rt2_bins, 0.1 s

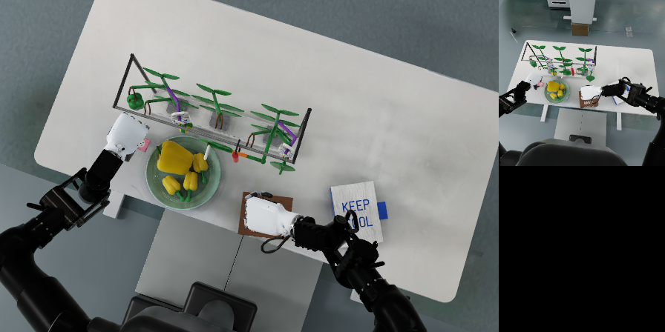R 357 -25 132, 1 1 -100, -24 97 1, 45, tips -27 112 188, -31 178 207, -38 125 157, -59 130 148, -79 136 140. L 428 362 48, 0 -3 -100, 99 -10 0, 33, tips 9 112 197, 12 179 203, 23 127 151, 45 133 146, 66 138 140. Camera 279 -9 1560, 12 5 -99, 35 -94 0

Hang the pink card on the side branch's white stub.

0 128 128 128 128 128 128 117 128 128 128 128 128 128 128 128 128 128 128 128 128 128 128 126 126 130 120 130 133 205 128 128 128 128 128 128 128 128 128 128 128 128 128 128 128
